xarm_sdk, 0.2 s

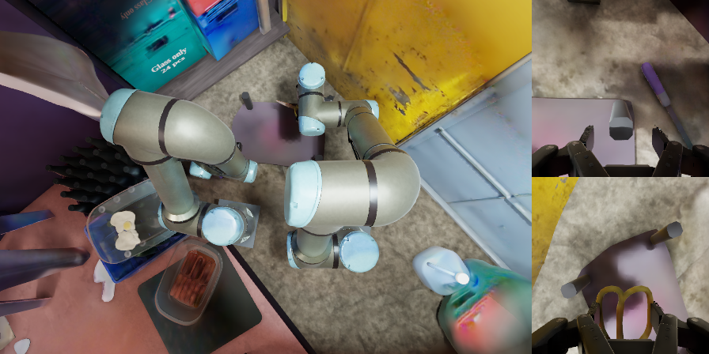R 468 11 310, 0 0 -100, -96 29 0, 60. L 297 315 198, 0 -1 -100, -6 100 -1, 72. Camera 86 10 1391, 10 10 -99, 17 -98 -9
right.set_servo_cartesian([467.9, 10.6, 309.6, -180.0, -0.2, -107.0])
right.set_gripper_position(585)
left.set_servo_cartesian([297.0, 315.5, 198.1, -179.7, 0.0, -176.4])
left.set_gripper_position(698)

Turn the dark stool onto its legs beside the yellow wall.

right.set_servo_cartesian([462.5, -3.6, 318.3, -180.0, -0.2, -108.8])
right.set_gripper_position(491)
left.set_servo_cartesian([297.0, 315.5, 198.2, -179.7, 0.0, -176.4])
left.set_gripper_position(699)
